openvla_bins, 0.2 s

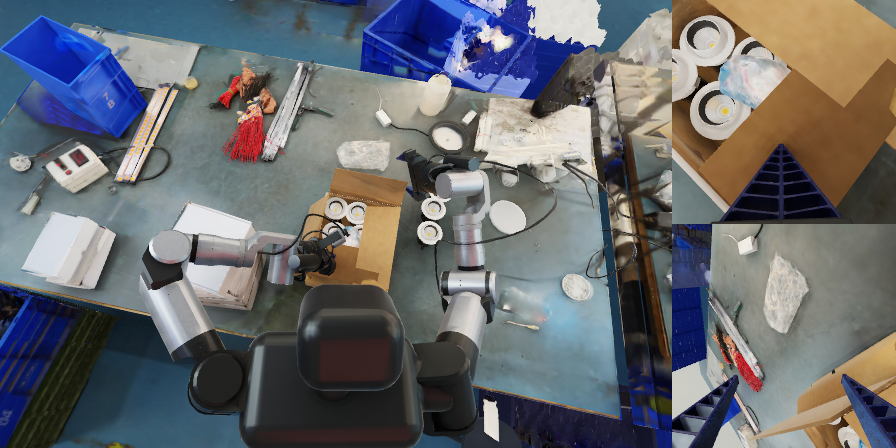R 218 -168 1128, -31 -28 91, 29 88 37, 97. L -7 103 1111, 48 4 88, 51 80 -32, 0. Camera 1213, 2 -39 -92

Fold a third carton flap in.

123 145 114 125 130 127 237 128 128 128 128 128 128 0
